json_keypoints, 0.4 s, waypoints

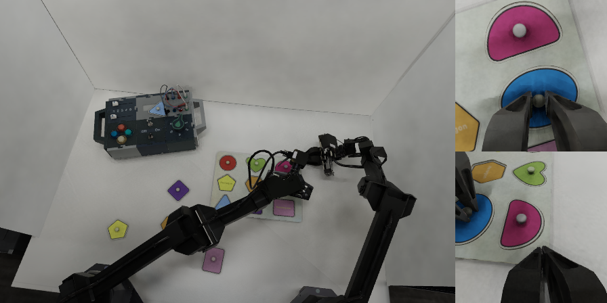R 500 -272 16, -7 85 -52, 100 8 -1, 0. L 396 -214 21, 34 -8 -94, -33 -94 -3, 12. Camera 61 -32 934, 44 3 -90, 9 -100 1
{"right": {"points": [509.3, -374.5, 78.3, 490.5, -272.9, 16.4, 510.4, -271.3, 16.3]}, "left": {"points": [355.1, -204.2, 133.6, 390.7, -229.3, 20.7, 401.1, -199.3, 21.7]}}

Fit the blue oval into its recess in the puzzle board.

{"right": {"points": [506.8, -373.9, 73.5, 487.5, -273.1, 10.6, 507.4, -271.4, 10.3]}, "left": {"points": [354.4, -204.6, 131.1, 386.8, -238.6, 17.6, 404.0, -189.1, 19.8]}}
